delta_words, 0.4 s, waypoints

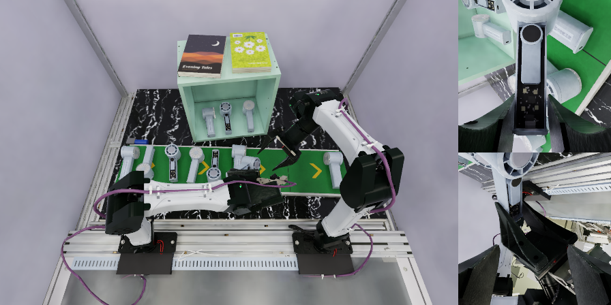R 121 633 346, -57 78 -24, 66 27 -70, 68. L 10 690 318, 7 63 77, 12 76 -64, 30. Camera 853, -1 86 51, 100 1 0

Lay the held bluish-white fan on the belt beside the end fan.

R left 38 up 30 near 6 tipnear 11 cw 4 tipleft 7 open 1 L left 12 up 47 near 8 tipaway 2 cw 12 tipleft 17 close 30
